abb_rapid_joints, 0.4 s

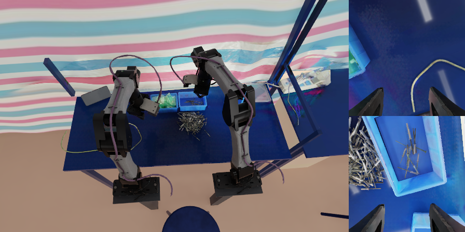R joints 17 123 115 -79 0 -56, 407 -104 140, 4 2 -100, 95 -30 3, 44. L joints -5 101 85 -78 9 108, 302 177 147, -8 -16 -98, -92 38 1, 44. Camera -172 44 973, 48 -1 -88, -6 -100 -2
T_ROB_R: MoveAbsJ [16.7,122.9,115.1,-79.5,-0.2,-55.7], vmax, fine, tool0;
T_ROB_R: g_MoveTo 43.7;
T_ROB_L: MoveAbsJ [-5.0,100.6,85.2,-78.3,9.4,107.9], vmax, fine, tool0;
T_ROB_L: g_MoveTo 43.7;

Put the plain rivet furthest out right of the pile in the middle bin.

T_ROB_R: MoveAbsJ [10.5,108.5,100.7,-76.8,-1.6,-41.4], vmax, fine, tool0;
T_ROB_R: g_MoveTo 44.8;
T_ROB_L: g_MoveTo 44.7;
